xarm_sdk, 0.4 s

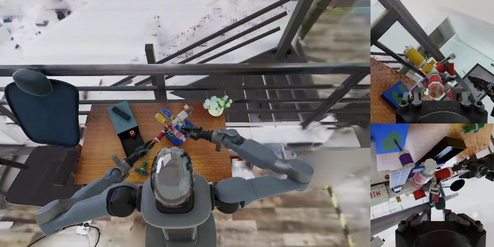R 413 -25 247, 34 92 -20, -86 39 34, 22. L 379 153 162, 68 -73 3, -53 -47 70, 55. Camera -157 -35 1370, 48 -1 -88, -2 -100 0
right.set_servo_cartesian([413.3, -24.7, 246.6, 121.2, 66.8, -171.2])
right.set_gripper_position(182)
left.set_servo_cartesian([378.6, 152.9, 161.8, 87.8, -45.2, 44.7])
left.set_gripper_position(451)

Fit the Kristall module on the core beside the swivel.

right.set_servo_cartesian([413.5, -24.9, 246.6, 121.2, 66.8, -171.2])
right.set_gripper_position(187)
left.set_servo_cartesian([390.0, 132.2, 154.4, 83.1, -45.0, 52.9])
left.set_gripper_position(461)
